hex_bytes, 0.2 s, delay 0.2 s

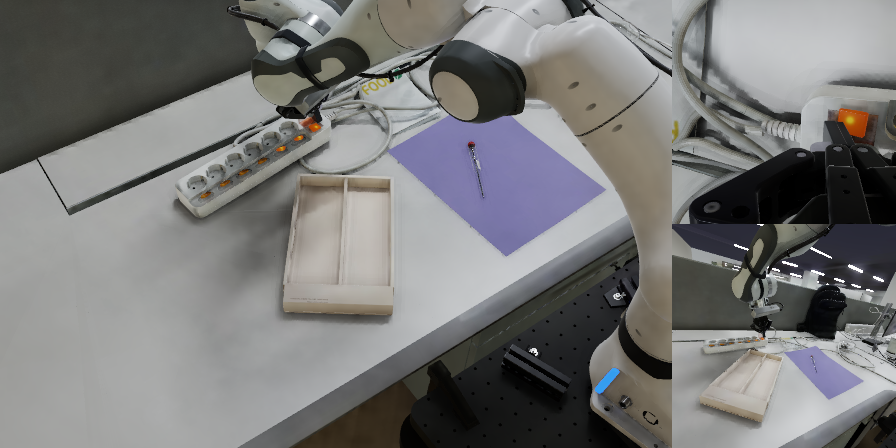R -43 1044 1133, 21 96 19, -73 28 -62, 0. Camera 1115, 0 77 64, 100 0 0

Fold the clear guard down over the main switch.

7A28527B970B6EA830FFF
